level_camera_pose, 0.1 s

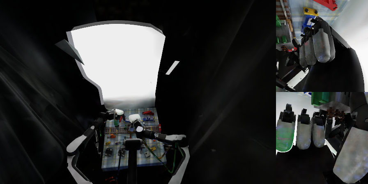R -100 1104 544, -77 64 -2, 3 0 -100, 43, tips 53 112 66, 60 45 72, 27 85 -6, 44 78 -15, 57 75 -29. L -181 1093 562, 57 70 -43, 31 31 90, 95, tips 31 -134 74, 36 -13 84, 19 -77 4, 34 -75 -9, 48 -74 -22. Camera 1183, -2 77 64, 100 3 0
R475776386423564498503500400043t500500500i500500500m500500500r500500500l500500500 L455773390557570457531531590095t500500500i500500500m500500500r500500500l500500500

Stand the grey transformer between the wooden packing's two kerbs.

R475777386423564497503500400028
